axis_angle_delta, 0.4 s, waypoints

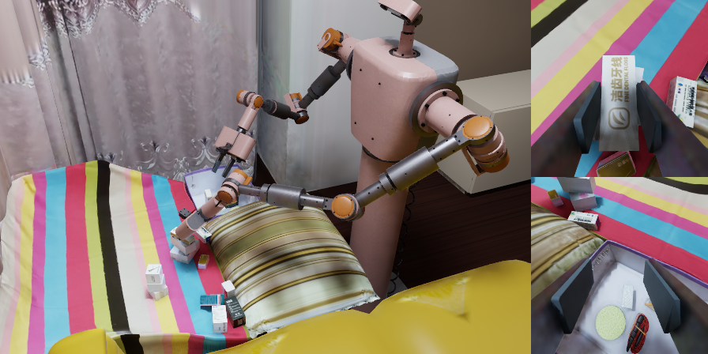R 524 -267 135, 62 36 -70, 50 -86 0, 42. L 714 -23 95, 39 -51 -77, -80 -60 -1, 29. Camera 863 1184 1122, -28 -78 -56, -94 33 0

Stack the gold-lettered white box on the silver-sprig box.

right position: -0.1 0.3 -0.1; rotation: 0.54 0.81 0.22 0.6; gripper: 4.1
left position: 0.0 0.0 -0.2; rotation: -0.34 0.87 0.36 0.1; gripper: 2.8
